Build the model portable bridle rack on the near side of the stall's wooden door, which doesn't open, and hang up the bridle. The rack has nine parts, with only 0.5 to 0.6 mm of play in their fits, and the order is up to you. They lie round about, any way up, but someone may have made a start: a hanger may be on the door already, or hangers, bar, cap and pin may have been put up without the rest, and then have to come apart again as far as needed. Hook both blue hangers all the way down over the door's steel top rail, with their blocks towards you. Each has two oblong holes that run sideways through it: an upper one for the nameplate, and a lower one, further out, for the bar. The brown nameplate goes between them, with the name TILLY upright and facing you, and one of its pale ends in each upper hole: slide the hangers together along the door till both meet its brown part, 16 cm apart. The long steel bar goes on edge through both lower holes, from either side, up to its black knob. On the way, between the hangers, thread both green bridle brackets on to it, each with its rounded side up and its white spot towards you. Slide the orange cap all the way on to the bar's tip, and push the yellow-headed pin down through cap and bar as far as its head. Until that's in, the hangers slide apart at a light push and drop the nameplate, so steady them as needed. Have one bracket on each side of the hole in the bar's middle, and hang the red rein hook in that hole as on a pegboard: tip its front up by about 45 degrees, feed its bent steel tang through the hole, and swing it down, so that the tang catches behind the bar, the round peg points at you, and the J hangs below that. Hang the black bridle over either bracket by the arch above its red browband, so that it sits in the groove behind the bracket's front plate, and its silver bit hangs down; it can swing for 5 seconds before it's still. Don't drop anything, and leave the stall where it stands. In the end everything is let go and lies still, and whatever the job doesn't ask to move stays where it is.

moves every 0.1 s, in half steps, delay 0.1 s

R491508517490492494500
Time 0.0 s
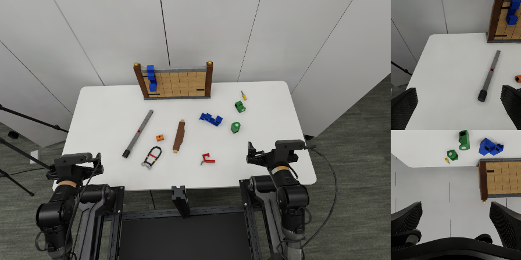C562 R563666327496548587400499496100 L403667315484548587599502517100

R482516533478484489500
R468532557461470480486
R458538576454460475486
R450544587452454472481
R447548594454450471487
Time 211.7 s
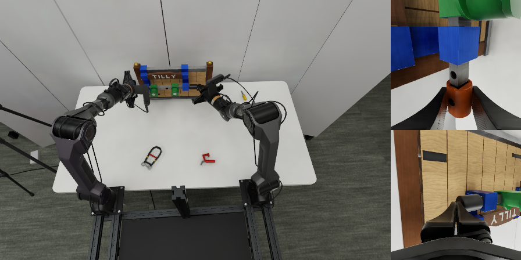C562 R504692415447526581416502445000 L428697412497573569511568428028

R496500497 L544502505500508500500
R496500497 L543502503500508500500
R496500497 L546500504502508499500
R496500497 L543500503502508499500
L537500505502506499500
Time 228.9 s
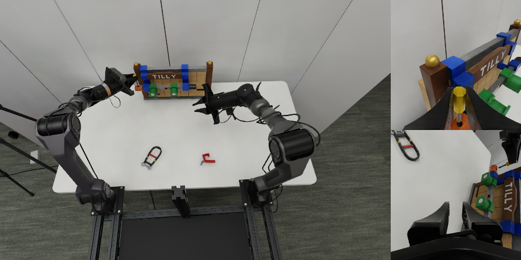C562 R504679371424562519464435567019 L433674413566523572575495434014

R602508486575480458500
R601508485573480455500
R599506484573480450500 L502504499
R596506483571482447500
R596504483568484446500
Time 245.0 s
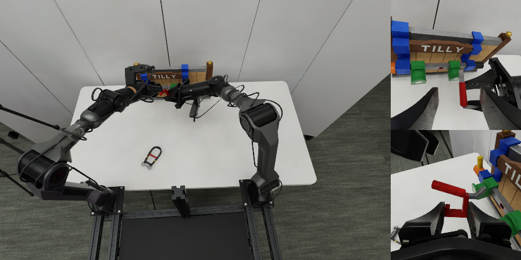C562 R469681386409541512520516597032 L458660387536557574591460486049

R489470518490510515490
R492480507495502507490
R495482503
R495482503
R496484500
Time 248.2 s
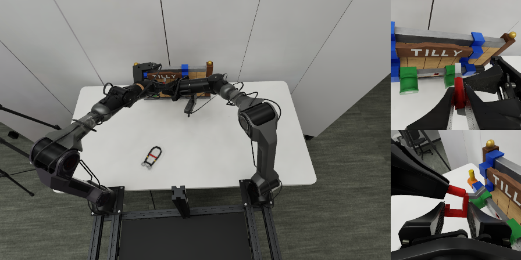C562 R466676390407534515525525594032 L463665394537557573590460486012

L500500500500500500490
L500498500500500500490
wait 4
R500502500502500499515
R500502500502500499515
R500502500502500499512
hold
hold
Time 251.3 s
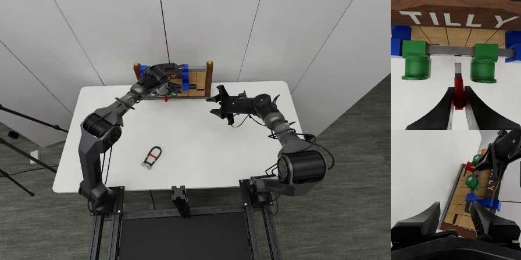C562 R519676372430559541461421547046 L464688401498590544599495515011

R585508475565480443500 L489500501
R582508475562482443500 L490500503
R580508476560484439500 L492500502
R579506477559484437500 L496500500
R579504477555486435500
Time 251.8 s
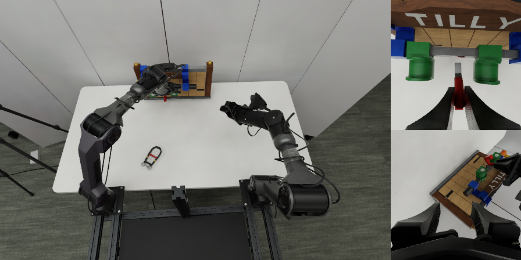C562 R534675366445561558428431505046 L463688402496590544599497515011

R576504476554486433500
R575502474553488431500
R573502475550490429500
R569502475547492428500
R560502480537496438500
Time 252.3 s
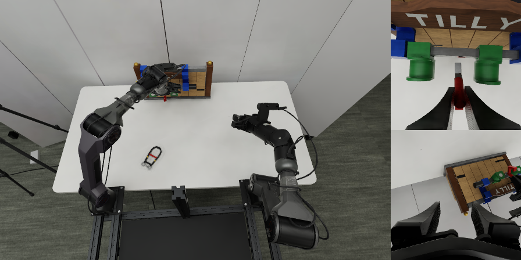C562 R547673360464556575407472476046 L463688402496590544599497515011

R551500485531498448500
R533500493519502469500
R520502498509502483500
R513500502504504495500
R511500503
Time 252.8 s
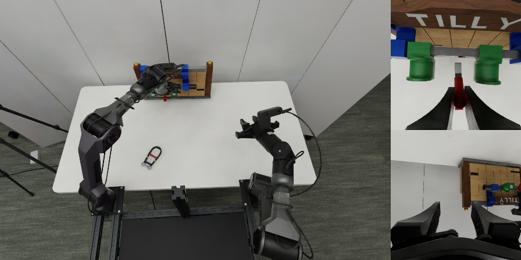C562 R552673357475550583404501471046 L463688402496590544599497515011

R508500502
R505500502
R505500502
R503500501
R503498501
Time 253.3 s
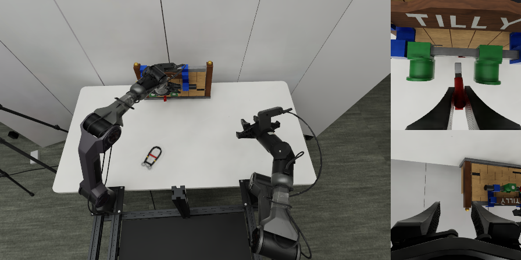C562 R553673357477550583404503472046 L463688402496590544599497515011

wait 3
L500500504
L501498506
L501496511
L502496515
L500496516
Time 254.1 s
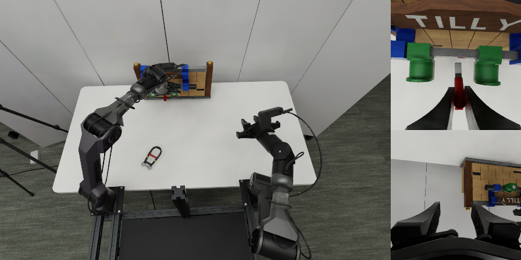C562 R553673357477550584404503472046 L463688402496590544599497515011

L501496513
L503496510
L507496508
L510498506
L512498505
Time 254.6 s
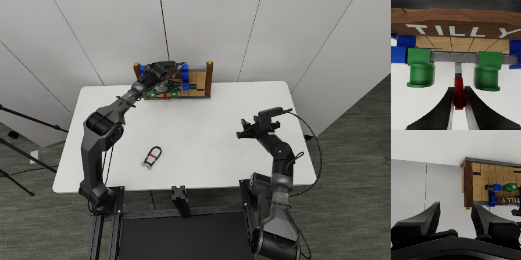C562 R553673357477550584404503472046 L463687404495590544599498516011

L513496507503502496490
L509496509
L508496509
L507496512503504496490
L509496511
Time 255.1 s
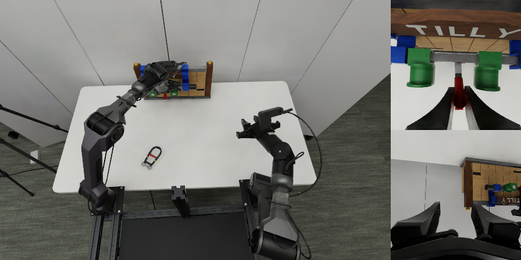C562 R553673357477550584404503472046 L463687404495590544599498515011

L510496510
L508494509
L508494509
L505494509
L504496507
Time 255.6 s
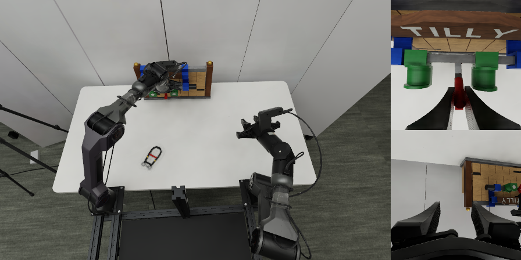C562 R553673357477550584404503472046 L464687405496590544599497514011

hold
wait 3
L499502503
L499502507500504500490
L497502511505506502490
L493504513508508502490
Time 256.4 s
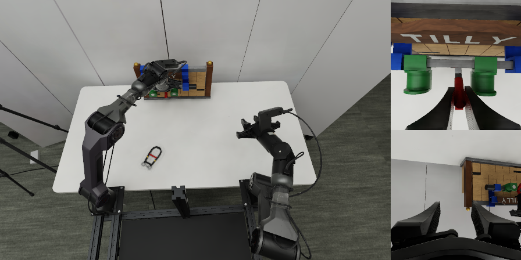C562 R553672357477550584404503472046 L464687406497589545599496513011

L496506509515508503490
L496504505523508503490
L497506502527504503490
L498508497530502504490
L499510494530500504490
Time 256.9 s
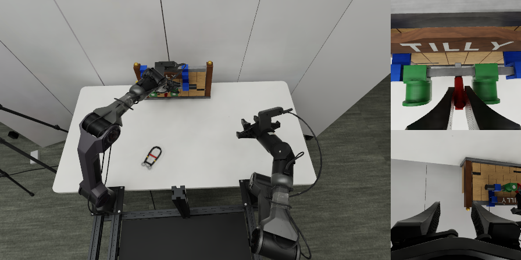C562 R553672357477550584404503472046 L464688408499583557600495508011

L499510494531500503490
L497510495531500503490
L497510495531500503490
L495512496530498504490
L495512496530498504490
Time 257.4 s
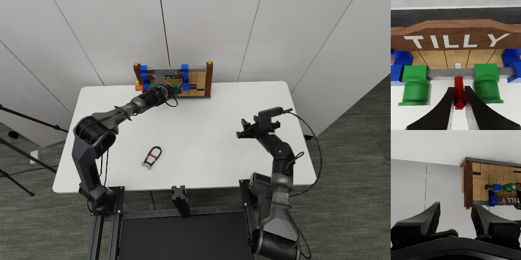C562 R553672357477550584404503472046 L464689407498568573600495507011

L493512495530498504490
L492514498530498504490
L494512497525500504490
L496510497522500502490
L497506499514500504490
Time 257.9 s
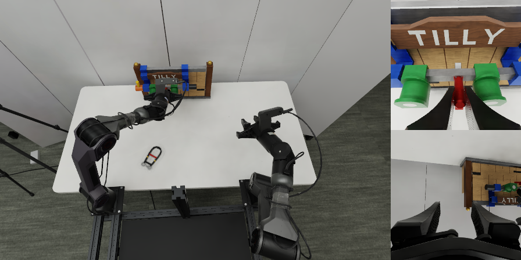C562 R553672357477550584404503472046 L464690406498552585600495506011

L496504500508498502490
L496504500505500504490
L496504500
L496504500
L496504500
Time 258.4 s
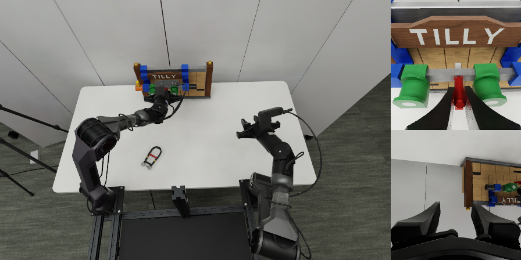C562 R553672357477550584404503472046 L464690406498549587600493506011

L496504500
L496502500
L498502501501500502490
L500500500500500500490
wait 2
L500500500500500500514
L500500500500500500510
L500500500500500500506
hold
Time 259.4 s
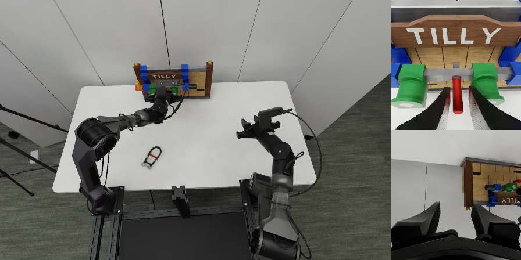C562 R553672357477550584404503472046 L465690406500549587600493505022

L496498500
L496500500
L495490487
L497482474
L495482450496498505500
L496486431491500508500
L490514416475502516514
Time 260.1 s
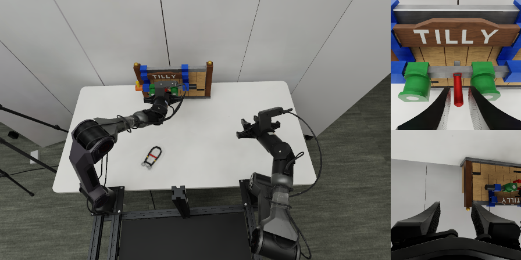C562 R553672357477550584404503472046 L464688402499550587600493506021

L484538410463502523514
L481558408451504527525
L480568403445506529519
L478572403439512527526
L478572400436514524518
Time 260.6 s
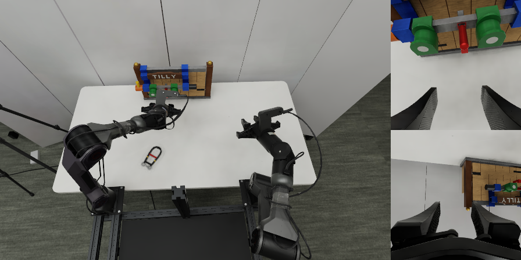C562 R553672357477550584404503472046 L462697385491571569599510503057

L477570398431518520514
L477566398427520518507
L477564398423522511500
L477564398420524508500
L477562398419526502500
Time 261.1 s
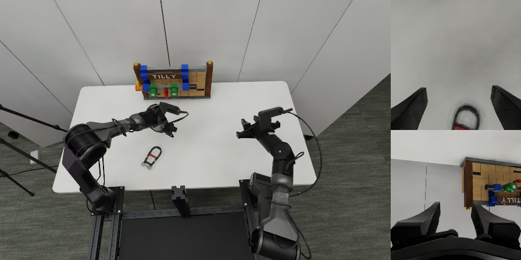C562 R553672357477550584404503472046 L458711365487595528596519481076

L477558398418528498500
L484546415431524495500
L489534431443520493500
L495518459467510493500
L497508479484504495500
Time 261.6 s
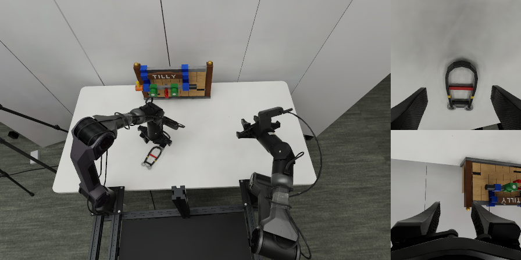C562 R553672357477550584404503472046 L454722348488598483591504460076

L501504493
L500502496
L500502496
L500502496
L498502497
hold
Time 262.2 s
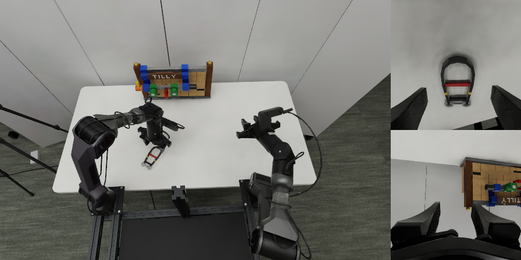C562 R553672357477550584404503472046 L454723346490597479591501459076

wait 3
L498514497
L496528493500502500500
L494546490
L495558487501502502500
L496550489
L498540492
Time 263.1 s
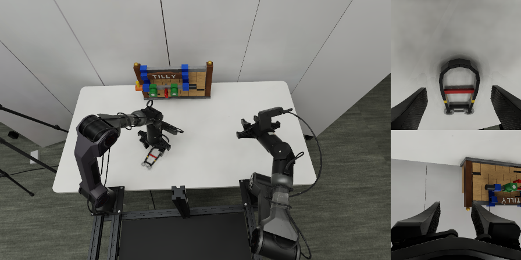C562 R553672357477550584404503472046 L453730344489597477591501459076

L501522497
L502512499
L504506500502502499488
L503504498502502499488
L502504499502502499495
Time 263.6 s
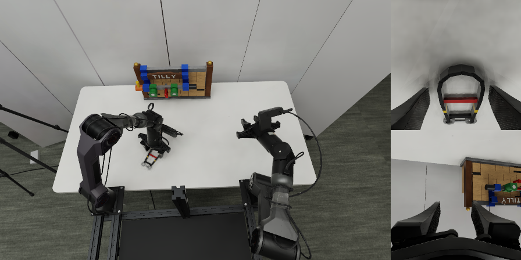C562 R553672357477550584404503472046 L452733343489597477591501459068

L503502498
L504502500
hold
L502500499502500499460
L500500500500500500460
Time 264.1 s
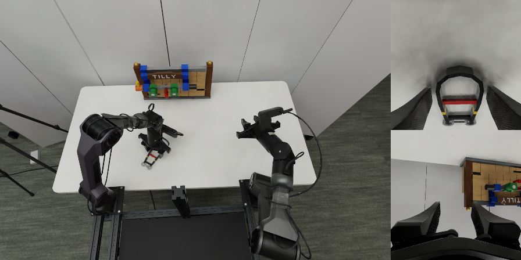C562 R553672357477550584404503472046 L453734343489597478591501458058

L500500500500500500460
L500500500500500500460
L500500500500500500460
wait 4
L499486503
L500472504502500499490
L501456518510496490490
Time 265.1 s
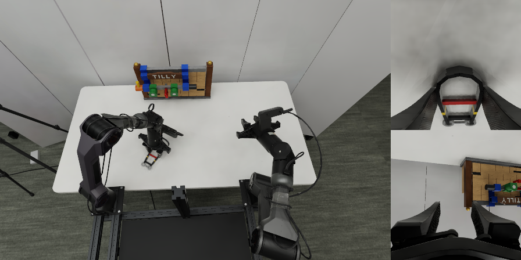C562 R553672357477550584404503472046 L453733343489597478591501458052

L501444531522494481490
L504442557539488467490
L507448578552484457490
L509448594563482453490
L510446600569480455490
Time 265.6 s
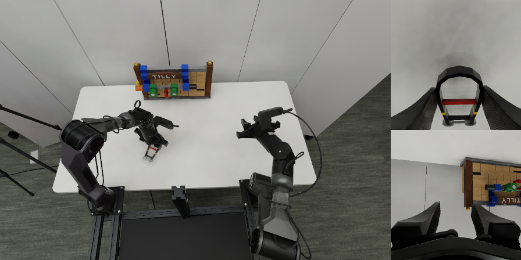C562 R553672357477550584404503472046 L454723351508600499593492463052

L506444600573478459490
L504444601574476463490
L500446598573474471490
L495448594571472476490
L491448590570470482490
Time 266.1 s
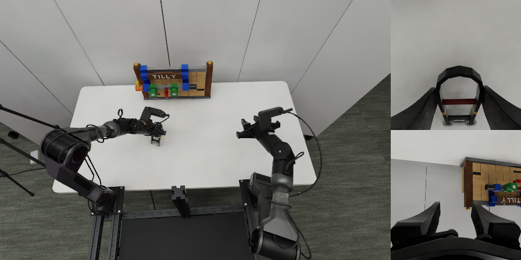C562 R553672357477550584404503472046 L455714369528584547594484471052

L494446584567470485490
L493446577567470492490
L485450572564466496490
L481446568564462501490
L479442565566460504490
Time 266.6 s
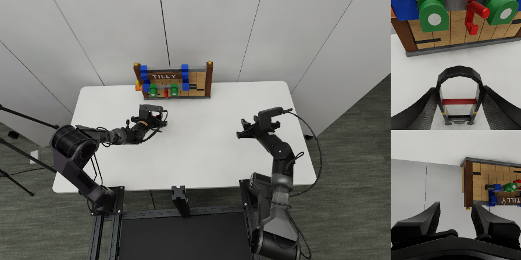C562 R553672357477550584404503472046 L453704384519552583598489485052

L479444560560464505490
L481444561553468505490
L488454557536480503490
L493468552523488501490
L496478534512494500490
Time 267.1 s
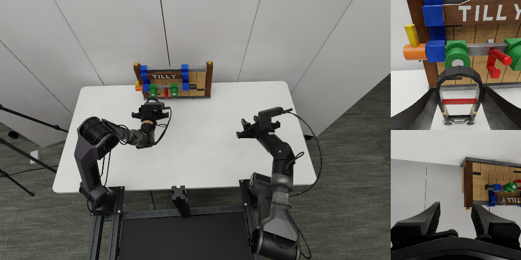C562 R553672357477550584404503472046 L449697394499523597600495503052

L496484521509496500490
L496486514506498499490
L495486512506498499490
L495486512505498497490
L497486511505498497490
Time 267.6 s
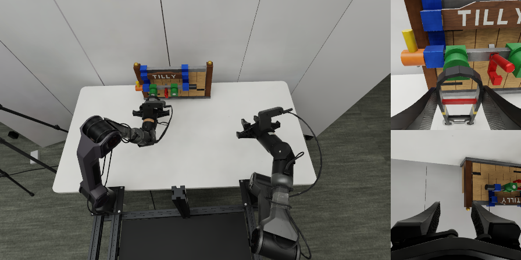C562 R553672357477550584404503472046 L449697396497521598600496503052

L499488510
L501492506
L499494503
hold
hold
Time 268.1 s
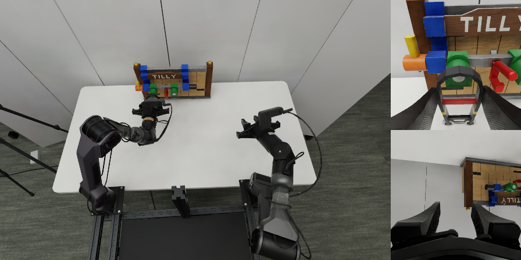C562 R553672357477550584404503472046 L449695398497519598600495504052

hold
L499500503503500501490
L500500504
L499500510504498500490
L501502513
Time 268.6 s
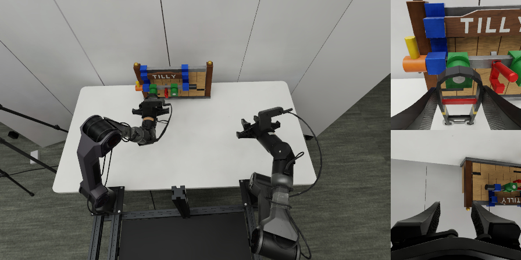C562 R553672357477550584404503472046 L449695398497518598600495504052

L500500516
L500500516
L501502513
L501504513
L501506513
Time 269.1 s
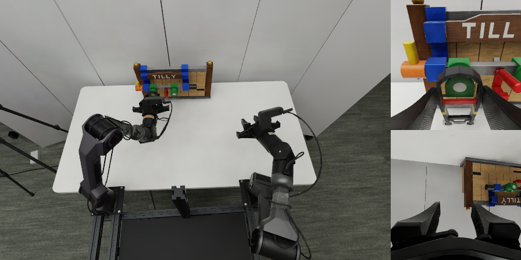C562 R553672357477550584404503472046 L449694401496515599600494505052

L501506513
L500504516
L499502519
L502504515
L503508514
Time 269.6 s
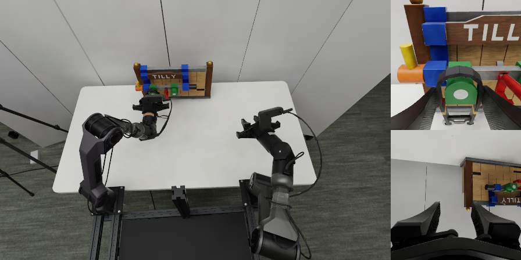C562 R553672357477550584404503472046 L448694404496515599600494505052

L502510512
L503516510
L503520505
L502522503
L501518502
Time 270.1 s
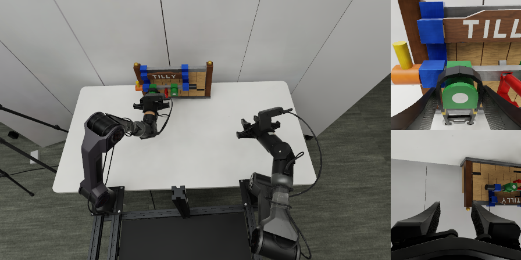C562 R553672357477550584404503472046 L448696406496516599600495505051

L501510502
hold
hold
hold
L500502500502500499514
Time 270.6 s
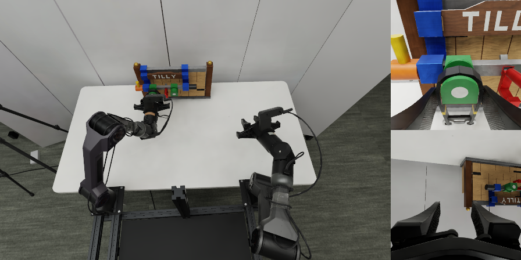C562 R553672357477550584404503472046 L448697406496517599600495505051

L500500500502500499513
L500500500500500500510
hold
hold
hold
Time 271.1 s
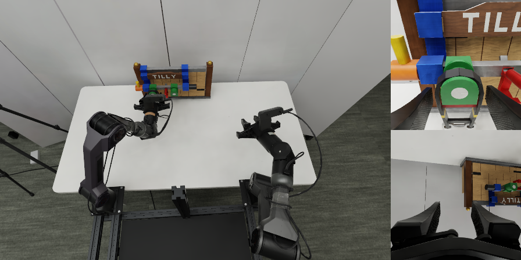C562 R553672357477550584404503472046 L448697407496516599600494505063

L502498483
L505496468
L500492447497506502500
L501488433498512501500
L494486439496526500500
L494486448495538498500
L492488454493546499500
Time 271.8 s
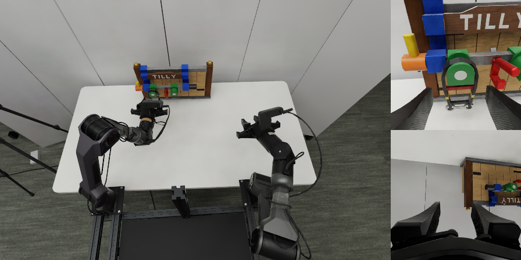C562 R553672357477550584404503472046 L448695397504518598600495496063

L492494452490548499500
L494496448488548502500
L495498446488546502500
L495498441487544505500
L494500439488542507500
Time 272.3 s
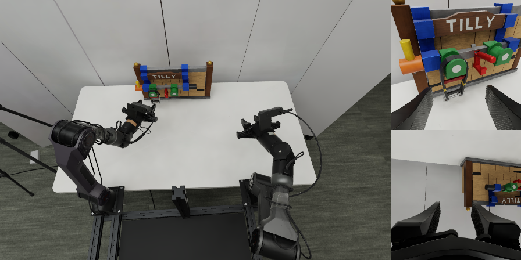C562 R553672357477550584404503472046 L445692389535523591594494466063

L497502445488536507500
L496506452491528508500
L498508467493516504500
L497508479494508501500
L499506487
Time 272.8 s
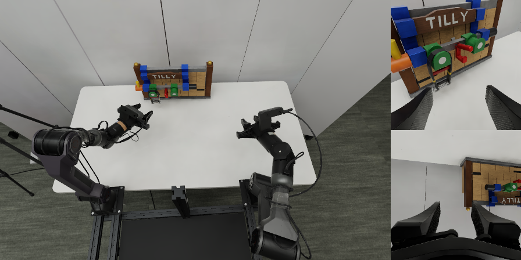C562 R553672357477550584404503472046 L445691381552528581585496447063

L500506491
L498506492
L498506492
L499504494
L498504497
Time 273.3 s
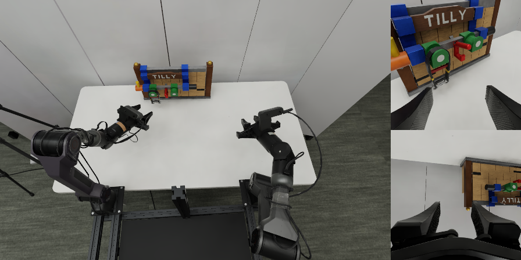C562 R553672357477550584404503472046 L445691380553529580584495446063

hold
hold
hold
hold
hold
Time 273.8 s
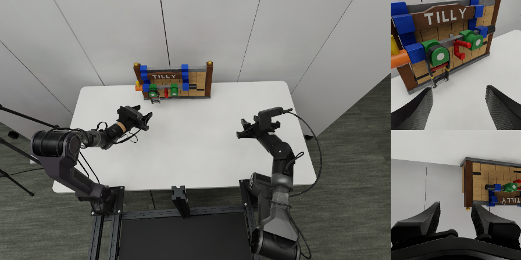C562 R553672357477550584404503472046 L445692380553529580584494446063

hold
hold
hold
hold
hold
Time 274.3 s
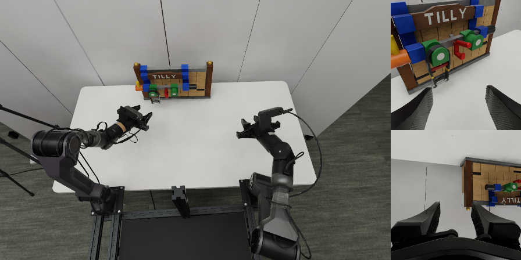C562 R553672357477550584404503472046 L445692380553529580584494446063

hold
hold
hold
hold
hold
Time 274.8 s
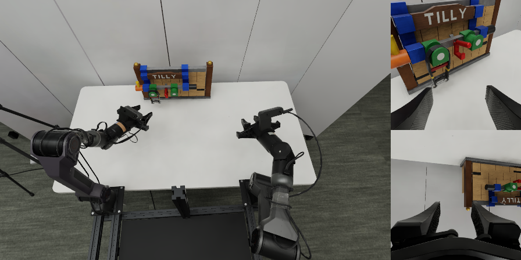C562 R553672357477550584404503472046 L445692380553529580584494446063

done
